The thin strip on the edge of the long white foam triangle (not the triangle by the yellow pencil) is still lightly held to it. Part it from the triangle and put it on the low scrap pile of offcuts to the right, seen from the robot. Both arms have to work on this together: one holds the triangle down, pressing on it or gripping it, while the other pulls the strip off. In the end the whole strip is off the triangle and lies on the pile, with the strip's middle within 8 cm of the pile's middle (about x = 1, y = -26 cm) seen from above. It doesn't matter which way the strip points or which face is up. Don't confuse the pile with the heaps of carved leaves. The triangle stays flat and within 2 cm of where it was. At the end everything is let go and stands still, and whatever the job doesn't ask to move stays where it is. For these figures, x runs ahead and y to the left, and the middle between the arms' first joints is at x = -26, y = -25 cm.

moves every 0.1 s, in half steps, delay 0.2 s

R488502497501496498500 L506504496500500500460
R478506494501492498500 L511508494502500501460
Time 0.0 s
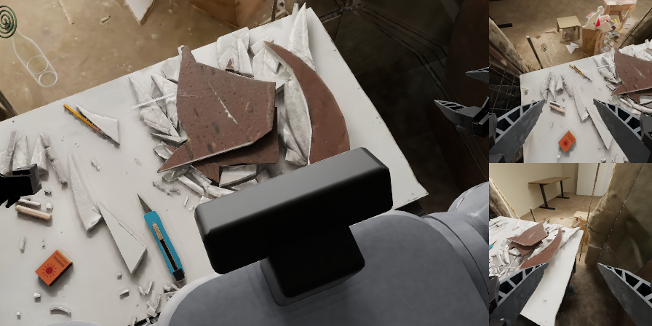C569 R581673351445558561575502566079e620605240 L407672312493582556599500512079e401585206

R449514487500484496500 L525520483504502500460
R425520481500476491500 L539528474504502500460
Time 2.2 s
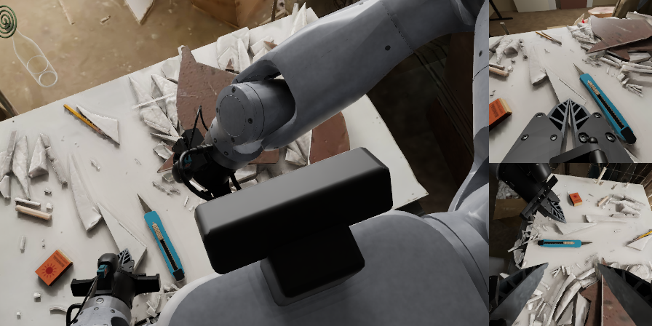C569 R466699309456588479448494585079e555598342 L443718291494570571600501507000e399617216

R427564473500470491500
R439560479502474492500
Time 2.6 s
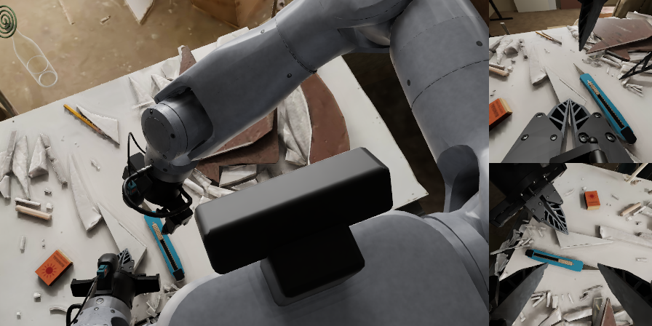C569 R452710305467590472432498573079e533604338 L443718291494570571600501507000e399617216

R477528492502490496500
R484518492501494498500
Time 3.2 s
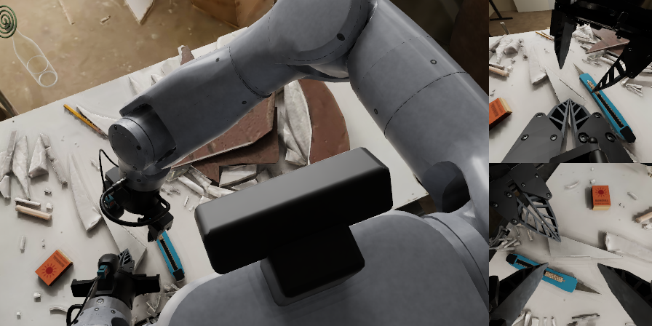C569 R445718303473591469425500566079e521610333 L443718291494570571600501507000e399617216

L500502500
L501508498
L501510498
L499510497
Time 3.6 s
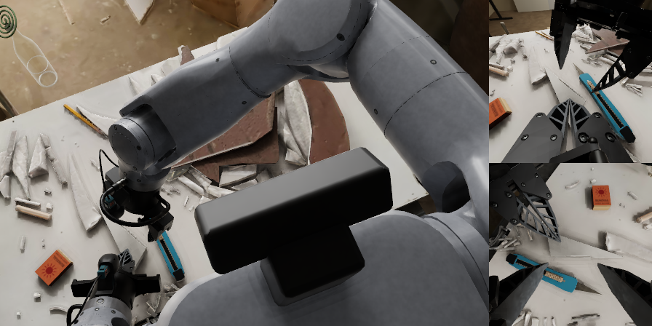C569 R445718303473591469425500566079e521610333 L444719291494570571600501507000e399617216

L500506500
L500506500
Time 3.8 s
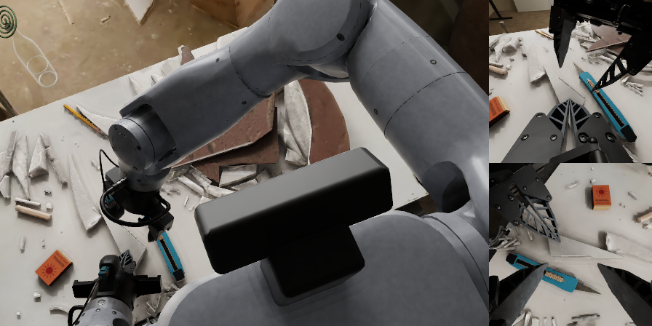C569 R445718303473591469425500566079e521610333 L444720290494570571600501507000e400618216

L500506500
L498506499
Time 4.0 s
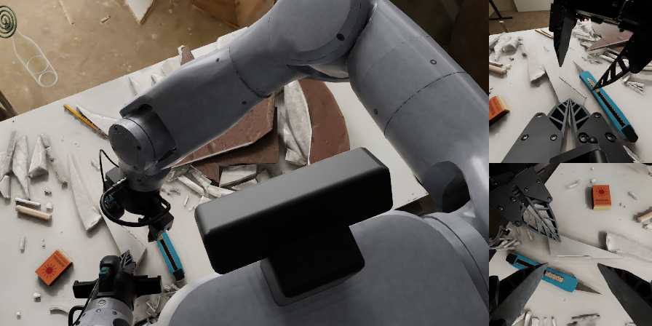C569 R445718303473591469425500566079e521610333 L444720290494570571600501507000e400618216

L500504500
hold
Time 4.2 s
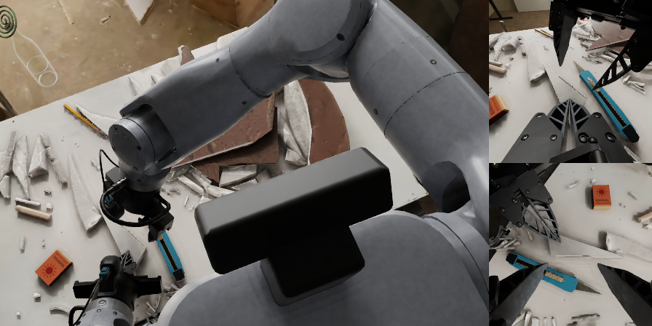C569 R445718303473591469425500566079e521610333 L443721290494570571600501508000e400619216

L500504500
L500504500
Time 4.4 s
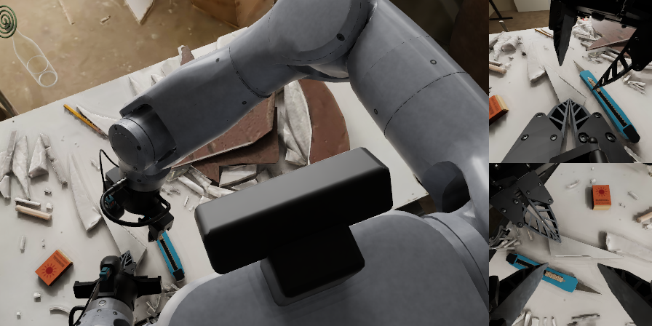C569 R445718303473591469425500566079e521610333 L444721291494569572600501508000e400619216

L498504499
L498504499
L498506499
L498506499
L499508497
L499508497
L499506497
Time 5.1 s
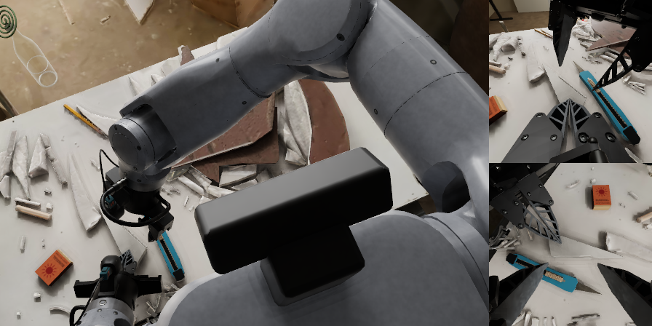C569 R445718303473591469425500566079e521610333 L444721291494569572600501507000e400619217

L498506495
L498506495
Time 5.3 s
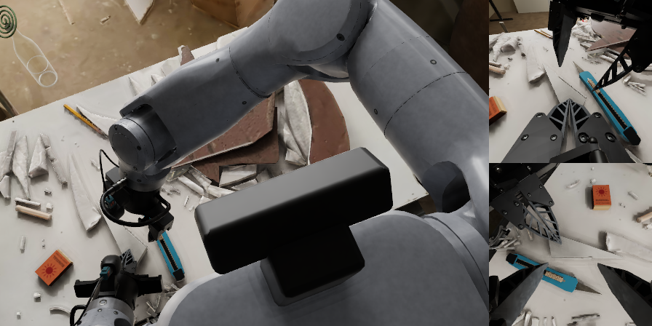C569 R445718303473591469425500566079e521610333 L444721291494569572600501507000e400620217

L498506495
L498506495
L498508495
R499504497 L497508497
R499508497498502499500 L498508495
R500514496498506499500 L498508495
R500516496499510497500 L498508495
R501518494499510497500 L498506495
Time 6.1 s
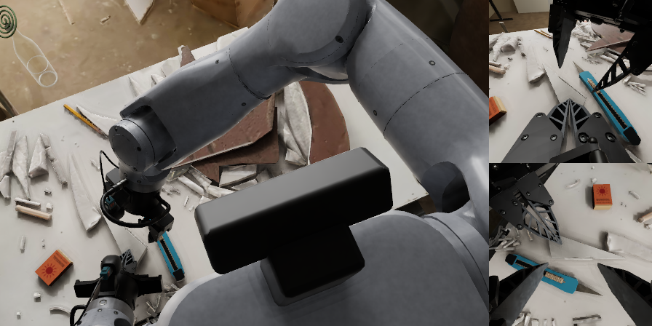C569 R445719302473591469425500566079e521611332 L444721291494569572600501507000e400620217

R498518495498510499500 L498506495
R494512493498506499500 L498506495
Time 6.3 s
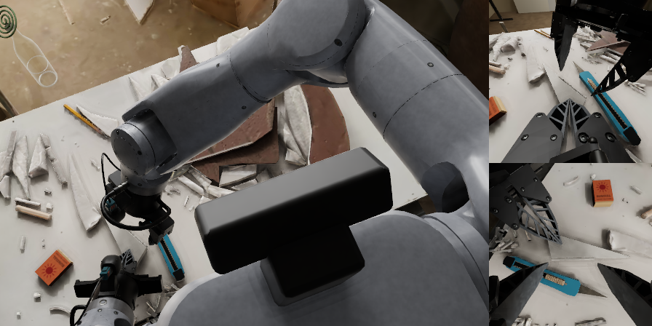C569 R445721302473592470428501569079e521612332 L444721291494569572600501507000e400620217

R494508493 L498506495
R491502496 L498506495
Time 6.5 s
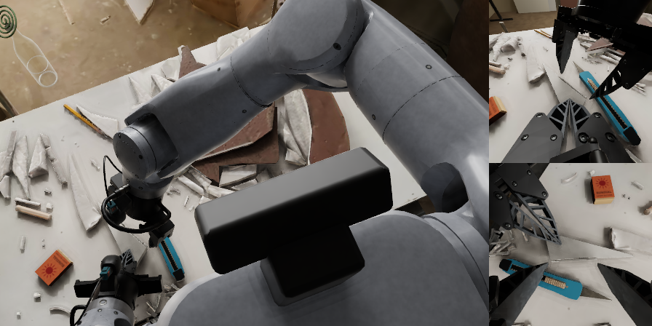C569 R445723301473591470429502571079e521613332 L444721291494569572600501507000e400620217

R491500496 L498506495
R490500498500498500500 L498506495
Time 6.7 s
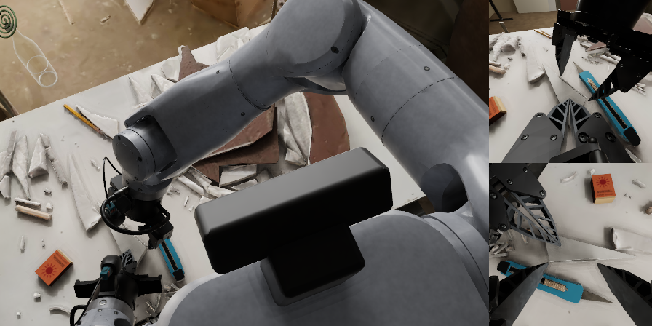C569 R445724301473591470429502571079e521614331 L444721291494569572600501507000e400620217

R491500496498496499500 L498506495
R493500497500494500500 L498506495
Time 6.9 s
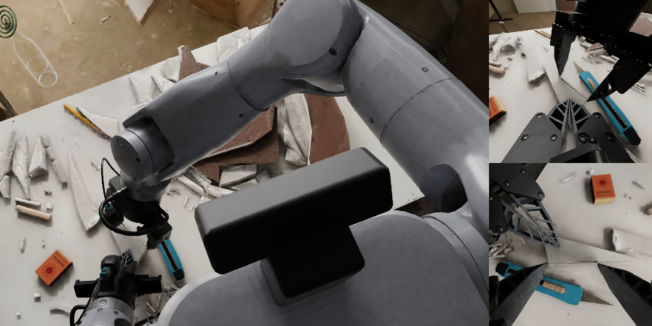C569 R444724300473591470429502570079e520615331 L444721291494569572600501507000e400620217

R495500496499492502500 L498506495
R495498496499494502495 L498506495
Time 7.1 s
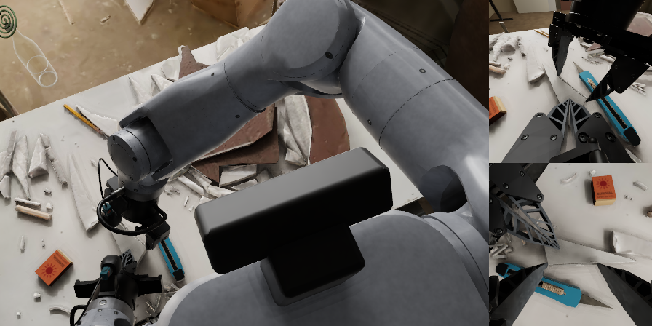C569 R444724301474592470428502569079e519615330 L444721291494569572600501507000e400620217

R495496496500498500495 L498506495
R496496494500500500495 L498506495
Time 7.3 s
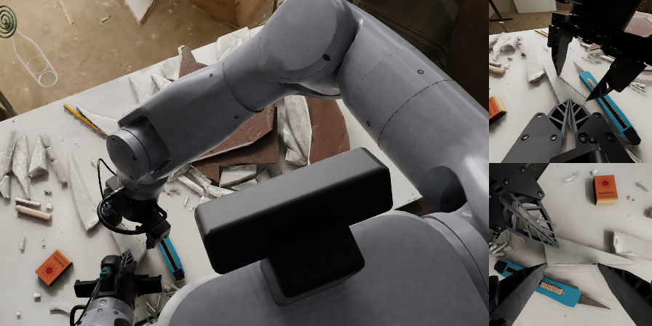C569 R444724301474592469426502568078e519615330 L444721291494569572600501507000e400620217

R495496496499500502495 L498506495
R494496495499500502495 L498506495
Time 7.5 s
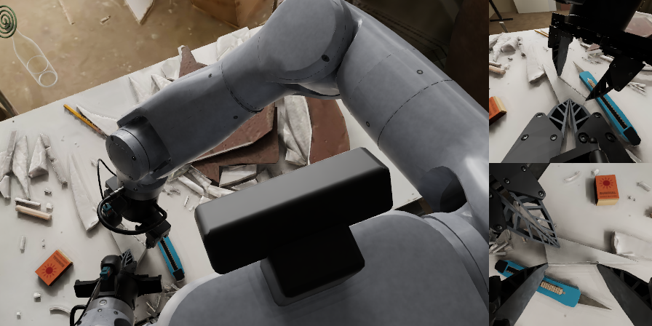C569 R444724301475592469426503567075e519615330 L444721291494569572600501507000e400620217

R494496495499500502495 L498506495
R495496497499500502508 L498506495
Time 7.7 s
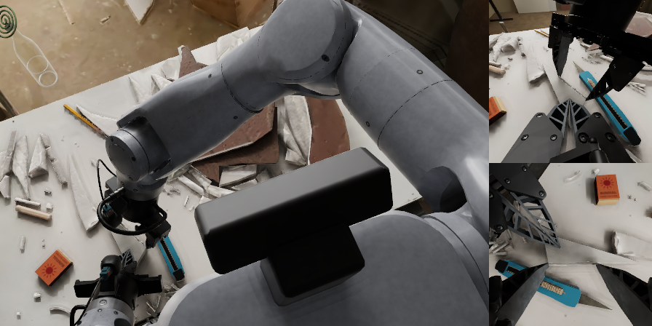C569 R444724300475592469426503567074e519614330 L444721291494569572600501507000e400620217

R495496497 L498506495
R494496495 L498506495
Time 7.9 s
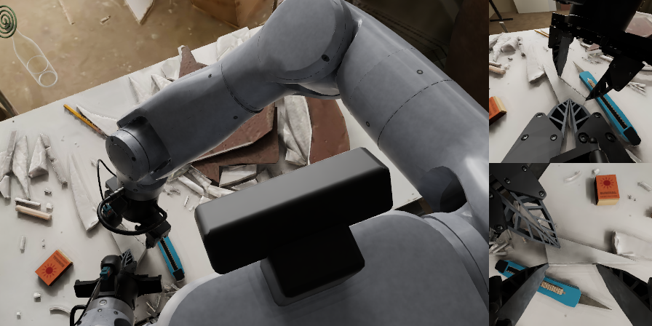C569 R444724300475592469426503567074e519614330 L444721291494569572600501507000e400620217

R494496495 L498506495
R495496497 L498506495
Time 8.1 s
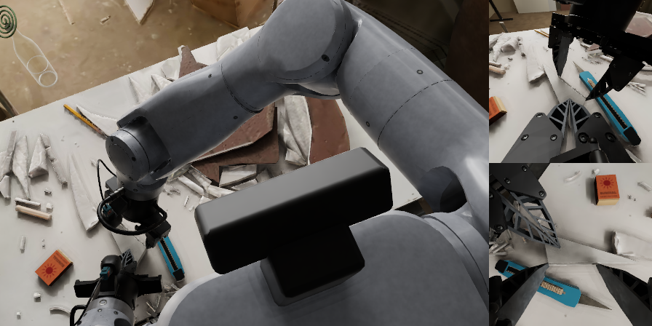C569 R444724300475592469426502567074e519614330 L444721291494569572600501508000e400620217

R495496497 L498508495
R494496495 L498508495
R494496495 L500508496
R495496497 L500508496
R495496497 L498506495
R494496495 L498506495
R494496495 L498506495
R495496497 L498506495
R495496497 L498506495
R494496495 L498506495
R494496495 L498506495
R495496497 L498506495
R495496497 L498504495
R494496495 L498504495
R495496497499500502506 L500506496
R496496498 L500508496
R499496502 L498508495
R504496506 L500508496
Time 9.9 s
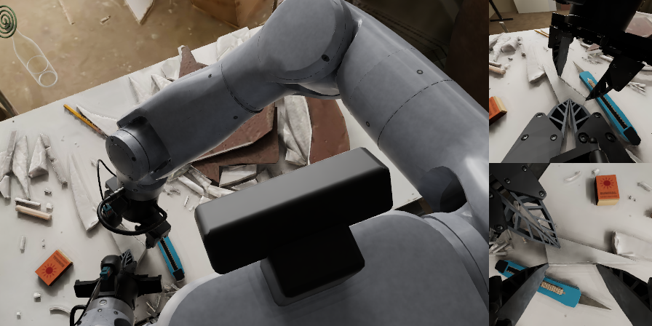C569 R444724300475592469426502567074e519614330 L444721291494569572600501508000e400620217

R507490510 L498508495
R508484512 L496508494
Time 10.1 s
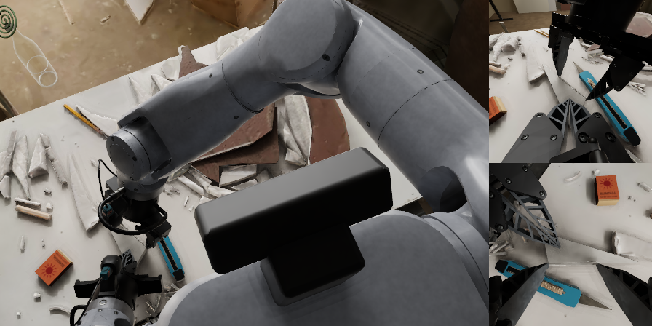C569 R444724300475592469426502567074e519614330 L444721291494569572600501507000e400620217

R505476513 L494508495
R503470512 L494508495
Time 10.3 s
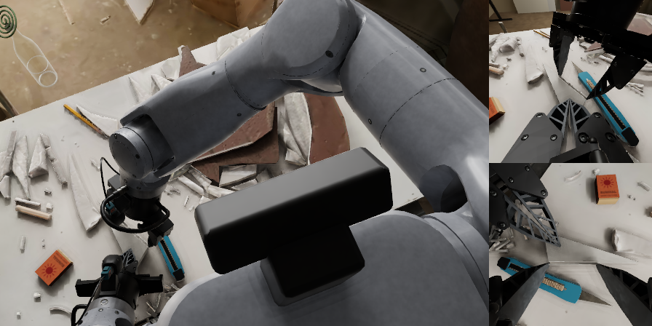C569 R445723301475592469426502567073e520614331 L444721291495569572600500507000e400620217

R505472513 L494510493
R506476511 L494510493
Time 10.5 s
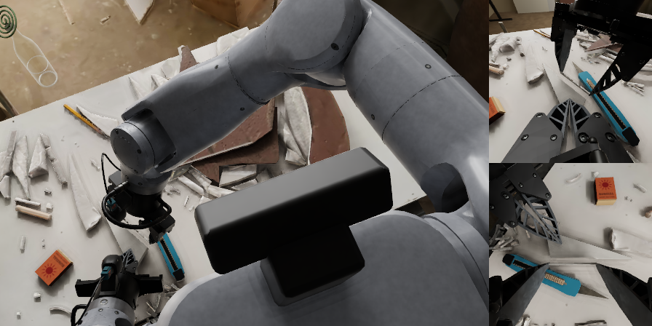C569 R446720302474591468425502567073e521611332 L444721291495569572600500507000e400620217

R503484508 L496510494
R501488507 L496508494
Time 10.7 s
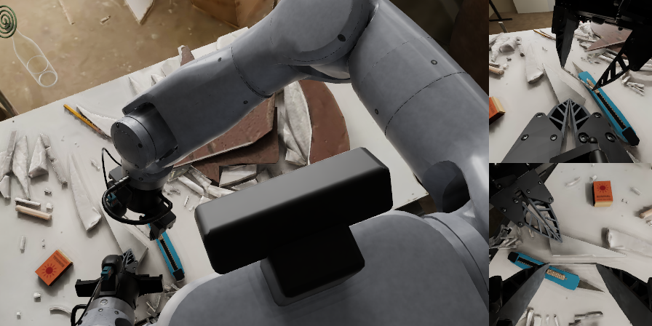C569 R447718303474591469425502567073e522610333 L444721291495569572600500507000e400620217

R500492504 L496508494
R499496502 L494508493
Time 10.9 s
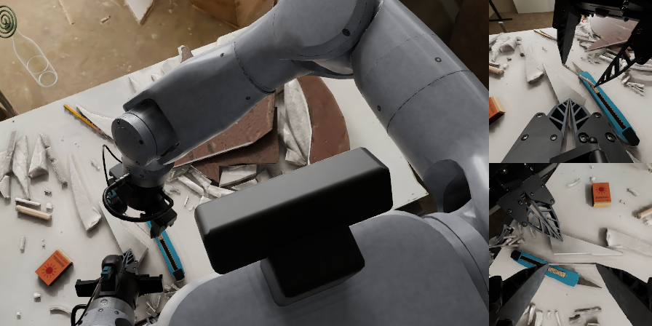C569 R447717304474591469425502567073e523609334 L444721291495569573600500507000e400620217

L494506493
L494506493
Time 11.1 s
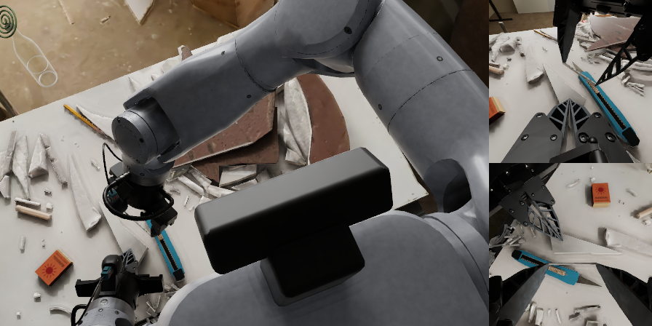C569 R447717304474591469425502567073e523609334 L444721291495569573600500507000e400620217

L496506494
L496508494
L496508494
L494508493
L494508493
R506496501500504500500 L494502493
R514492502500506500500 L496496494
R535482505500514500500 L494480495
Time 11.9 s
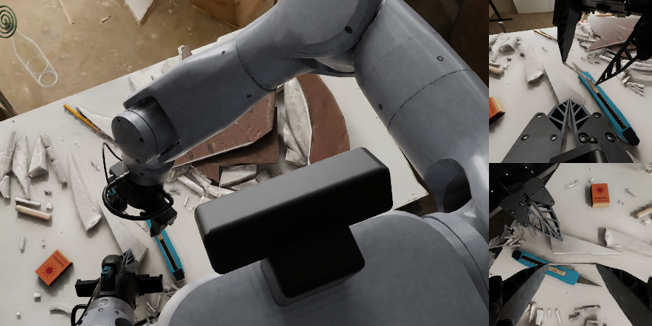C569 R447716304474591469427502568073e524608334 L444721291495569572600500507000e400620217

R551474508500522500500 L495464497
R573468514500526500500 L486446498
